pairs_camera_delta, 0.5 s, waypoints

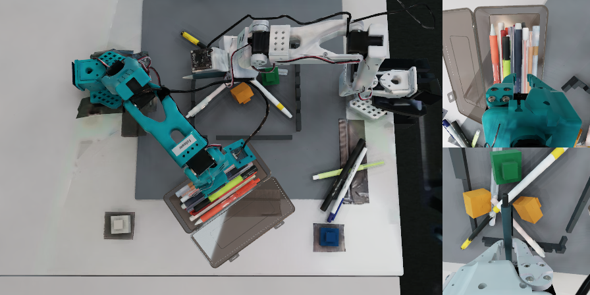R 11 -124 820, -30 13 95, 7 99 -11, 9. L -14 66 816, 6 23 97, -56 -80 22, 15. Camera 863, -4 -16 -99

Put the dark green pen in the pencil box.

R: grip=-9 | L: position x=+0 y=-2 z=-24 rotation rx=-1.5 ry=+1.4 rz=-0.2 grip=-1
